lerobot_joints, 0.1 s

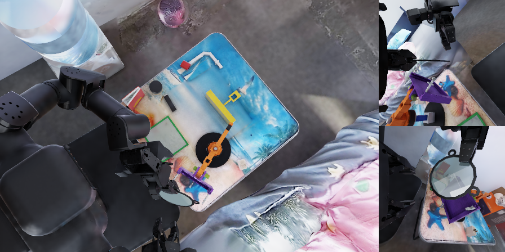R joints -36 -85 136 -115 -75 -46 14, 127 -247 149, 50 71 -49, 37 -69 -62, 59. L joints -30 19 -64 -118 -80 -54 -48, 226 -175 257, 7 -72 -69, 75 49 -44, 3. Camera 313 -153 1497, 7 9 -99, 78 -62 0
{"right_j1.pos": -35.8, "right_j2.pos": -85.2, "right_j3.pos": 135.6, "right_j4.pos": -114.5, "right_j5.pos": -74.8, "right_j6.pos": -46.1, "right_j7.pos": 14.1, "right_grip.pos": 56, "left_j1.pos": -30.3, "left_j2.pos": 18.9, "left_j3.pos": -63.6, "left_j4.pos": -118.4, "left_j5.pos": -79.5, "left_j6.pos": -53.7, "left_j7.pos": -48.3, "left_grip.pos": 3}

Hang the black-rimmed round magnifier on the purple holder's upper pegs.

{"right_j1.pos": -35.8, "right_j2.pos": -85.2, "right_j3.pos": 135.6, "right_j4.pos": -114.5, "right_j5.pos": -74.8, "right_j6.pos": -46.1, "right_j7.pos": 14.1, "right_grip.pos": 57, "left_j1.pos": -30.9, "left_j2.pos": 18.6, "left_j3.pos": -66.3, "left_j4.pos": -119.4, "left_j5.pos": -87.7, "left_j6.pos": -54.7, "left_j7.pos": -45.3, "left_grip.pos": 0}
